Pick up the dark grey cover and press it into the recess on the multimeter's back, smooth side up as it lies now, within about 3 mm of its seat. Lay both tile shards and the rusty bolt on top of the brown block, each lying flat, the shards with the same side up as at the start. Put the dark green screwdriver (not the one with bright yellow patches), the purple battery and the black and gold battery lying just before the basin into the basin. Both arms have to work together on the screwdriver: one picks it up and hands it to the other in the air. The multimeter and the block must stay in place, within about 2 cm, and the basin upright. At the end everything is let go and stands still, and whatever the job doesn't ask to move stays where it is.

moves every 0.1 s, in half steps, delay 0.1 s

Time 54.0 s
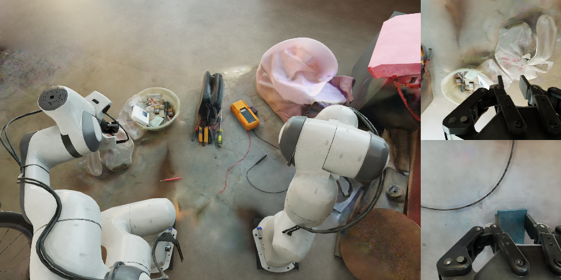C563 R620774347497600501580502560042e562618306 L403698359496597526401500485031e447631229

R398442542497454493490e338522433
R406454535496456491490
R419466524496460491490
R429476516495464493490
R435480516497468497490
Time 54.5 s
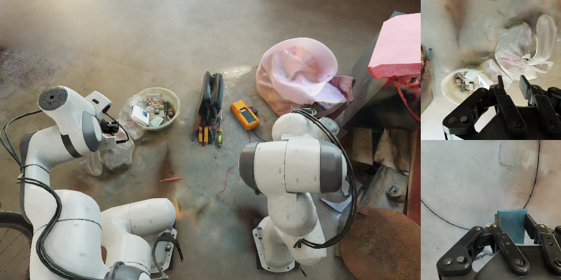C563 R600764358498600500560501580042e540621296 L403698359496597526401500485031e447631229

R434482525497468499490
R434480534497468499490
R433480538498468501490
R437480543496466500490
R440482546495466498490
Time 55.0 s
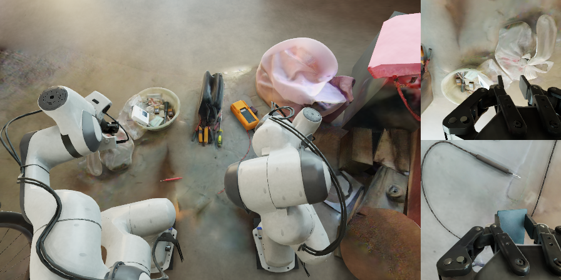C563 R587760364498600500543501590042e533623289 L403698359496597526401500485031e447631229

R445484548495466498490
R449484553494466496490
R451486557492464496490e510498526
R452488561493464498490
R459488567493464498490
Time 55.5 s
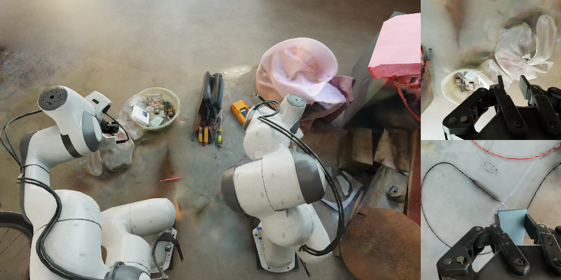C563 R573755377500600500519500598042e531624288 L403698359496597526401500485031e447631229

R465488573494466500490
R467486577493466503490
R469486582493466503490
R470484586493466505490
R473482587495466504490
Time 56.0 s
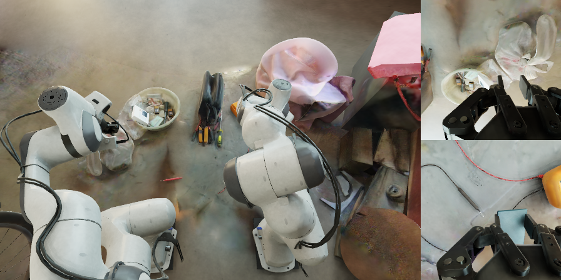C563 R564752391502600498496502600042e533624295 L403698359496597526401500485031e447631229

R474480589494466502490
R475480588496464501490
R479480585496466500490
R490484564497474499490
R497488555496480495490
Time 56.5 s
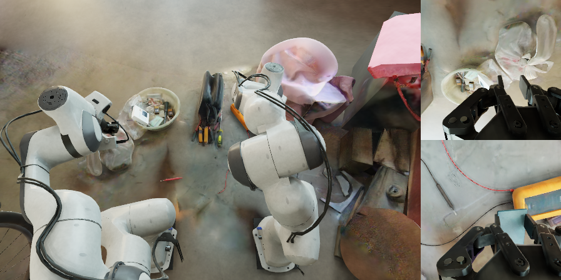C563 R557748407499600497475503597042e535626306 L403698359496597526401500485031e447631229

R501492547496482495490
R504494544497482493490
R507494540497484493490
R509496535497488493490
R509498531497490493490
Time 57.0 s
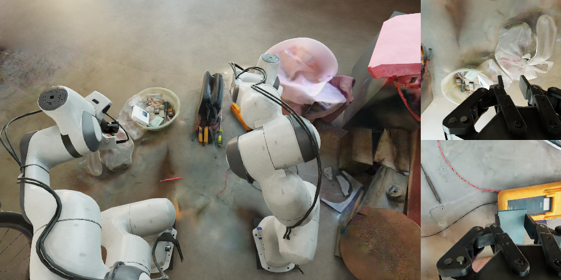C563 R553746415499600496463503593042e535628311 L403698359496597526401500485031e447631229

R511498528497492493490
R512498526498492494490
R512498526498494494490
R511496524498494494490
R513498518499450496490
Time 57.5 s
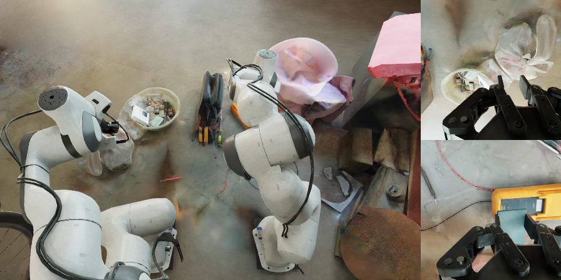C563 R552745418500600496458504591042e533630314 L403698359496597526401500485031e447631229

R514500514497406499490
R517500511498372501490e528492513
R516496509498358505490e538486509
R515492511500350506490
R513490512501348508490
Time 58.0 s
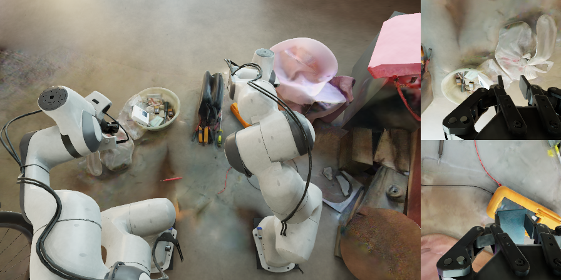C563 R553747419502600493412505547042e535631316 L403698359496597526401500485031e447631229

R511488511501346508490
R509486512502346510490
R507484512503392507490e540480498
R507484512506438504490e528486494
R507484512507472502490
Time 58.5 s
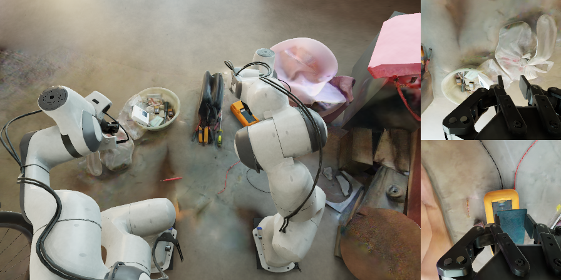C563 R553747419502600492407499462042e541629317 L403698359496597526401500485031e447631229

R506488511506486500490
R506490511506494498490
R506490511506496498490
R505492509506498498490
R505494507
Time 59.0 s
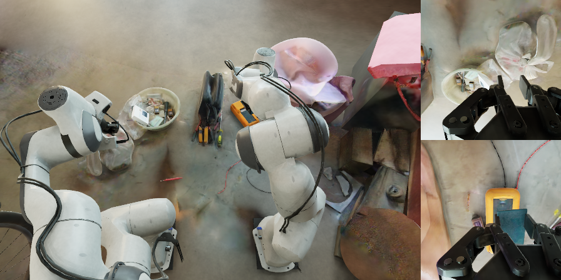C563 R553746420503600493411499454042e541628317 L403698359496597526401500485031e447631229

R504498500
R503502497
R502504495
R500504496
R499502498
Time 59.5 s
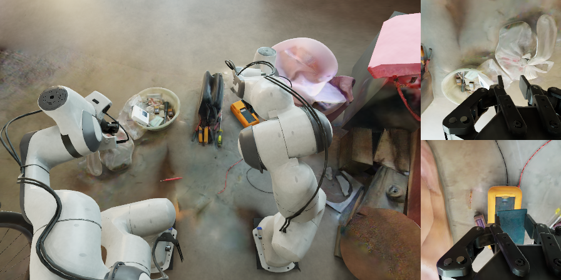C563 R554745421503600495412500453042e543627317 L403698359496597526401500485031e447631229

hold
hold
hold
hold
hold
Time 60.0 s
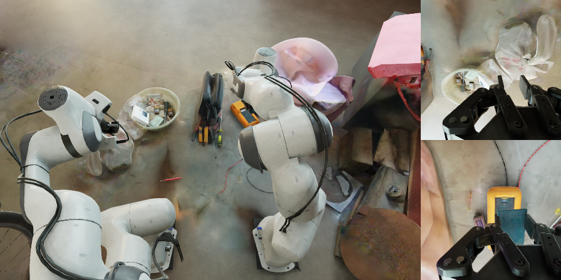C563 R554745421503600495411500454042e543627317 L403698359496597526401500485031e447631229

R500530500
R498558501
R501574502
R501582504
R503578507
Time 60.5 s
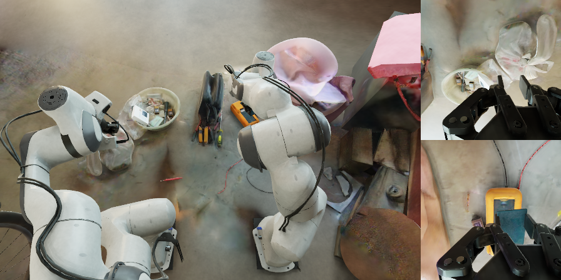C563 R553751420503600495411500454042e542628318 L403698359496597526401500485031e447631229

R502568510
R502550510
R502542512e469532525
R502536512e472530521
R502534512
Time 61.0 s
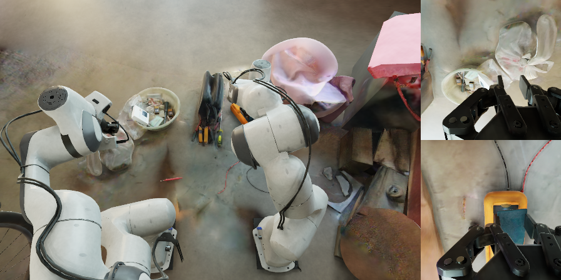C563 R553759419504600494411501455042e539632322 L403698359496597526401500485031e447631229

R502528512
R502528512500496500490
R500528513
R499526513
R499524515
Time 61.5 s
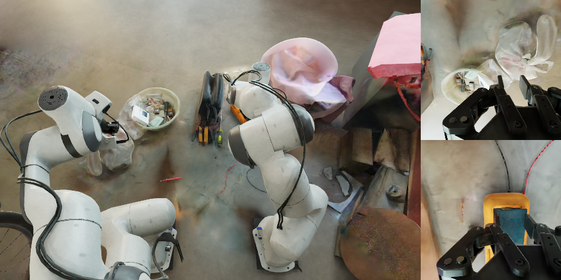C563 R553763419504600494410501455042e537634323 L403698359496597526401500485031e447631229

R502524516
R502520516
R502516516
R500512517
R500512517
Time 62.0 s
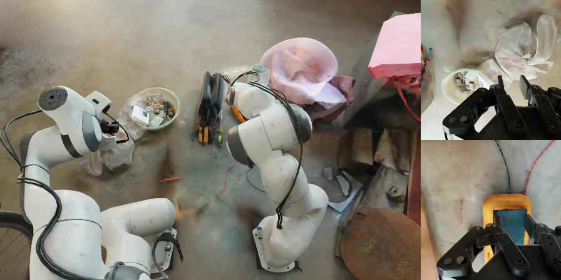C563 R553765419504600494411501455042e536635324 L403698359496597526401500485031e447631229

R501510515
R502508512
R502504506
hold
hold
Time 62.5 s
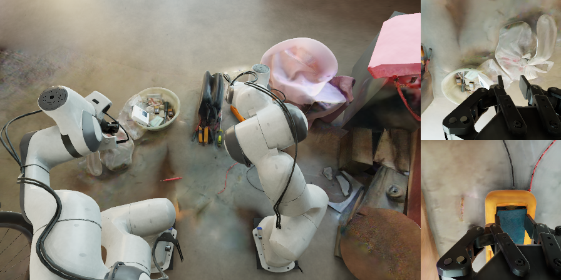C563 R554767421504600495411501454042e535637326 L403698359496597526401500485031e447631229

R499496496
R499496496
R499496496
R499496496
R499496496
R499496496
R499496496
R499496496
R499496496
R499496496
R499498496
